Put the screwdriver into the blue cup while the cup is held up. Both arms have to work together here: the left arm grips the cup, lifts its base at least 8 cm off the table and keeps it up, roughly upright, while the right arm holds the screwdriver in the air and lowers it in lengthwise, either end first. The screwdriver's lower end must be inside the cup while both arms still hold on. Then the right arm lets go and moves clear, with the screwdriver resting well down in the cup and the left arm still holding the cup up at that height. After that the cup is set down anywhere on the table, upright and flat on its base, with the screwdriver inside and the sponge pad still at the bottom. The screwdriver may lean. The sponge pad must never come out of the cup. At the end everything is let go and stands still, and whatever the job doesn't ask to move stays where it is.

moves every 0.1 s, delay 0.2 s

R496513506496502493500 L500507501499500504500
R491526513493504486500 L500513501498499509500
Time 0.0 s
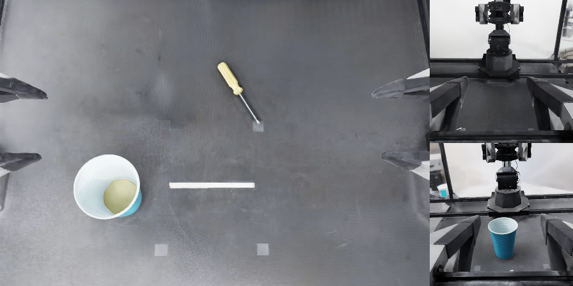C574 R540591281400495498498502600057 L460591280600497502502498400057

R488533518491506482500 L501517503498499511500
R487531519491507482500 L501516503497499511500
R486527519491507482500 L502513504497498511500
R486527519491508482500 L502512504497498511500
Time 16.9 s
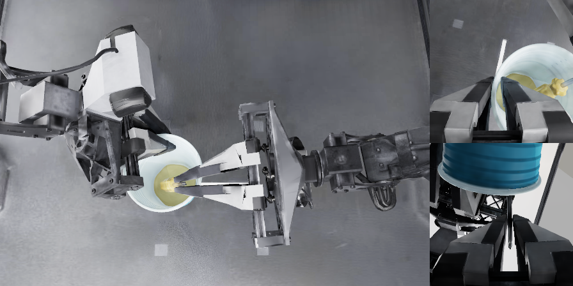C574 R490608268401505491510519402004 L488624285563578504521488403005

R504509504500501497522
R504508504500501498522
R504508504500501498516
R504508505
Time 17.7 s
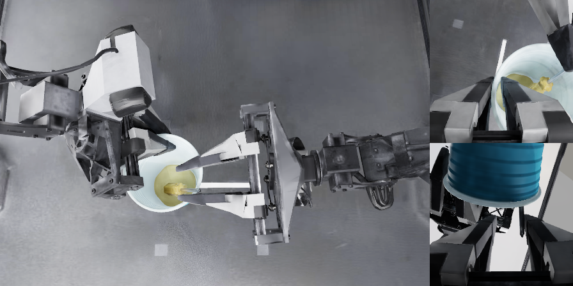C574 R491611269401506492509519402025 L488624285563578504521488403005

R535469502500500500512
R543453502500500501517
R543448502500500501511
R540448503500500500515
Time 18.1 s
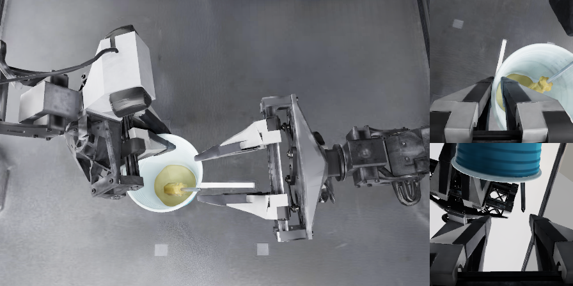C574 R498605270401507492509519402039 L488624285563578504521488403005

R539448502500500500510
R524468501500500499505
R510484499
R500493498
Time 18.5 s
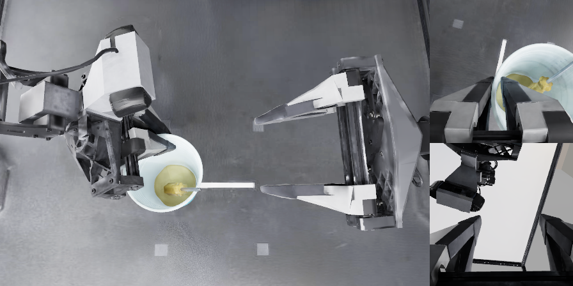C574 R512588272400507493508519402056 L488624285563578504521488403005

R498493497
R497493497
R497492498
R498495498
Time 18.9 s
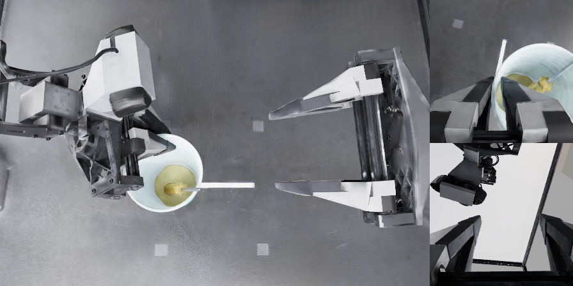C574 R514586272401508493508518402056 L488624285563578504521488403005

R499498498
hold
hold
hold
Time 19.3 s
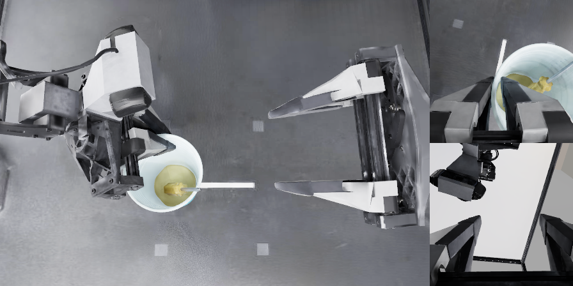C574 R514585272400507493508519402056 L488624285563578504521488403005

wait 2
L500515500
L500530500
L499538499
L498541500
L498544500
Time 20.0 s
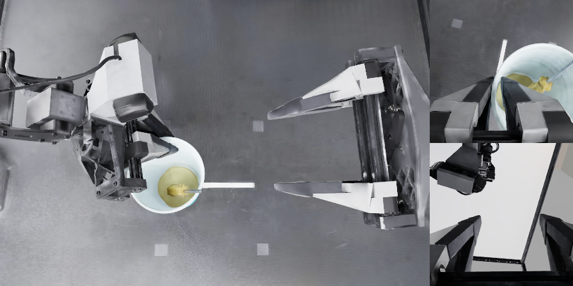C574 R513585272400507493508519402056 L489628285564577504521488403005

L497542500
L497535500
L497531500
L497525500
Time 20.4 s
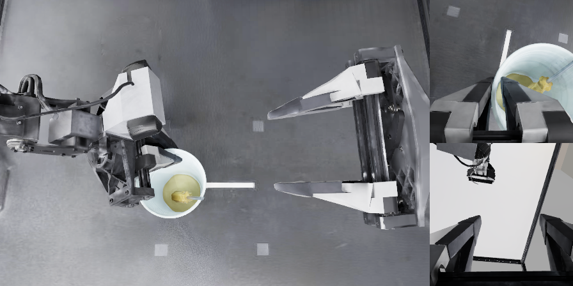C574 R513585272400507493508519402056 L489641285564577504520488403005

L497522500
L497517500
L496514500
L496510500
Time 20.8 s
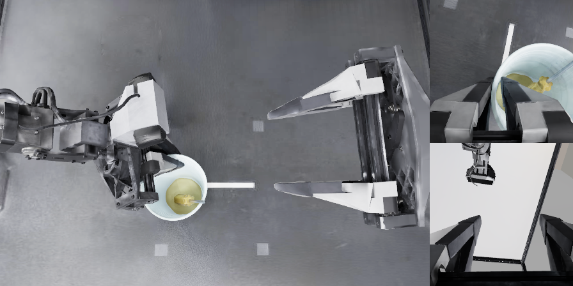C574 R513585272400507493508519402056 L489648285564577504520488403005

L496508500
L496507500500500502521
L496507500500500502521
L496506500500500502515
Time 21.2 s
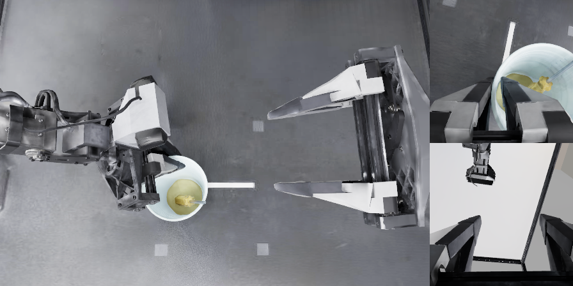C574 R513585272400507493508519402056 L489649285564577504520487403007

L496505500
L497504500
L498502500
hold
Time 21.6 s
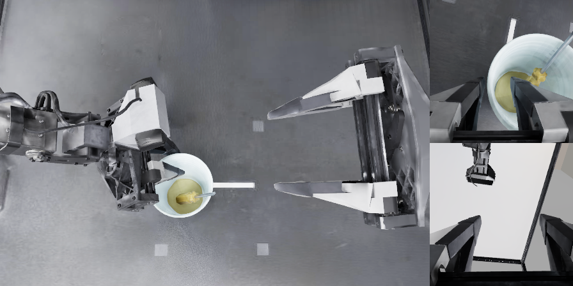C574 R513585272400507493508519402056 L489650285563577504521488403024

L492488499
L485475499
L481461499500500499510
L480456499500500498510
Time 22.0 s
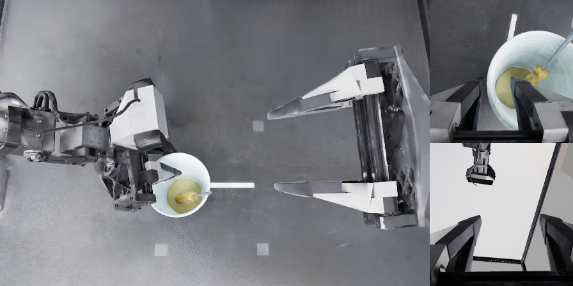C574 R513585272400507493508519402056 L487650285562579504521488403024

L478453499500500498516
L477452499500500499512
L486467499500500499507
L496481500
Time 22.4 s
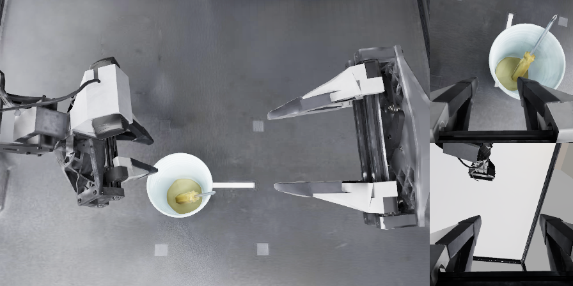C574 R513585272400507493508519402056 L479636284562578504520488403041

L502490500
L504490500
L504491500
L504491500
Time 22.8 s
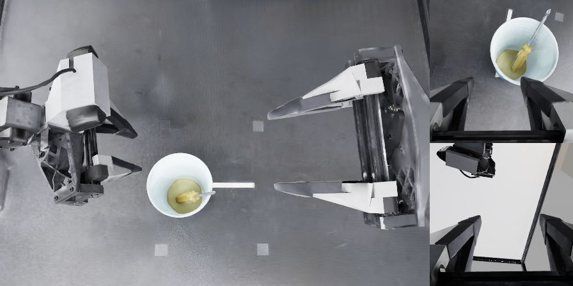C574 R513585272400507493508519402056 L475632284561579503521488403044

L503493500
L501496500
L501498500
hold
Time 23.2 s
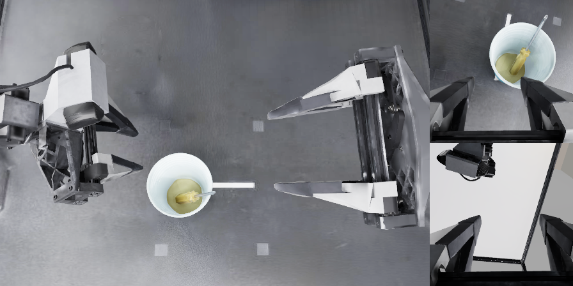C574 R513585272400507493508519402056 L476630284563578504521488403044

hold
hold
hold
hold
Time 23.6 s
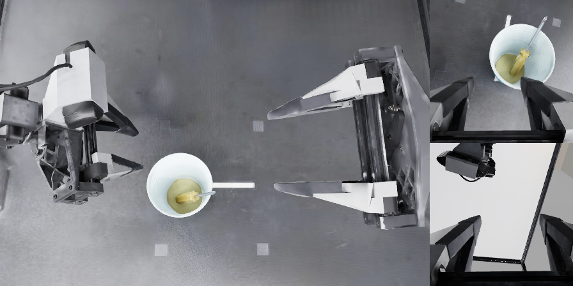C574 R513585272400507493508519402056 L476629284563578504521488403044

hold
hold
hold
hold
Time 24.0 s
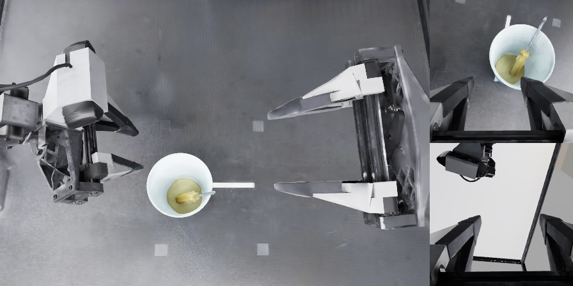C574 R513585272400507493508519402056 L476629284563578504521488403044

hold
hold
hold
hold
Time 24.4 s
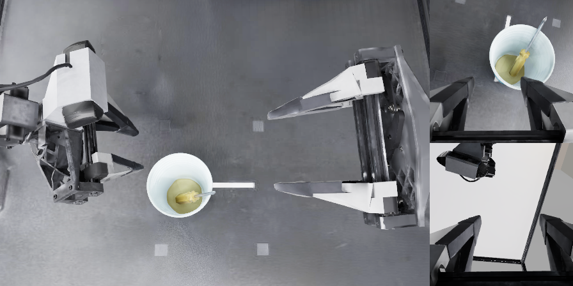C574 R513585272400507493508519402056 L476629284563578504521488403044

done
